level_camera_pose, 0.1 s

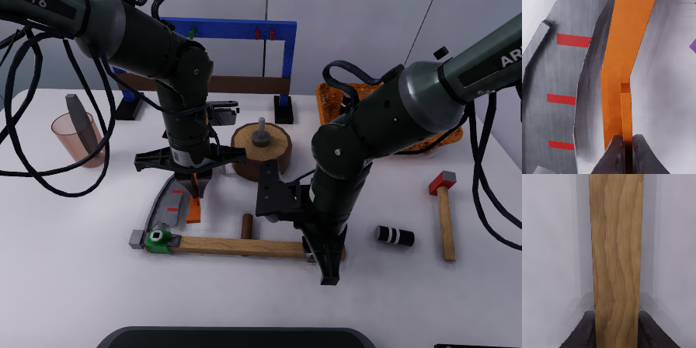R 98 419 207, 1 100 -3, 4 3 100, 20. L -96 387 299, -2 100 -5, 99 3 14, 4. Camera 439, 2 76 65, 100 -3 0
R524605302501600497504503600020 L476597325498600495599503514004

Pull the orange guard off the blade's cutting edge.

R525605301501600496505504600000 L470593325499600497599501510000
